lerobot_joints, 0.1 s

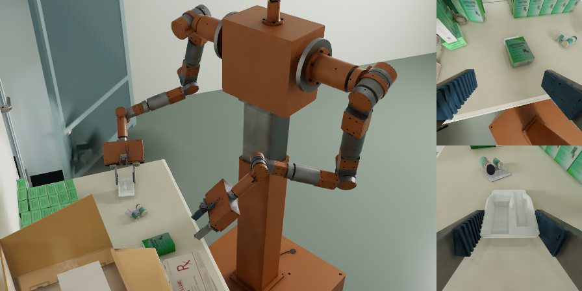R joints 79 -66 -64 -71 80 75 -99, 303 -450 34, 48 60 -64, 79 -62 1, 59. L joints -71 -101 144 -111 28 61 -7, 357 9 121, 56 -43 -71, -62 -78 -1, 82. Torso joints 229. Base. Camera 1232 911 1303, -61 -56 -56, -68 73 0
{"right_j1.pos": 79.4, "right_j2.pos": -65.9, "right_j3.pos": -64.1, "right_j4.pos": -71.4, "right_j5.pos": 79.5, "right_j6.pos": 74.8, "right_j7.pos": -99.1, "right_grip.pos": 67, "left_j1.pos": -70.6, "left_j2.pos": -100.5, "left_j3.pos": 144.0, "left_j4.pos": -110.6, "left_j5.pos": 28.3, "left_j6.pos": 61.2, "left_j7.pos": -7.3, "left_grip.pos": 94, "t1.pos": 229.0, "forward.pos": 0.0, "left.pos": 0.0, "turn_left.pos": 0.0}

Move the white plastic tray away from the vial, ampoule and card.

{"right_j1.pos": 79.4, "right_j2.pos": -66.8, "right_j3.pos": -63.1, "right_j4.pos": -68.4, "right_j5.pos": 82.0, "right_j6.pos": 74.8, "right_j7.pos": -102.5, "right_grip.pos": 61, "left_j1.pos": -70.6, "left_j2.pos": -100.5, "left_j3.pos": 144.0, "left_j4.pos": -110.6, "left_j5.pos": 28.3, "left_j6.pos": 61.2, "left_j7.pos": -7.3, "left_grip.pos": 92, "t1.pos": 229.0, "forward.pos": 0.0, "left.pos": 0.0, "turn_left.pos": 0.0}
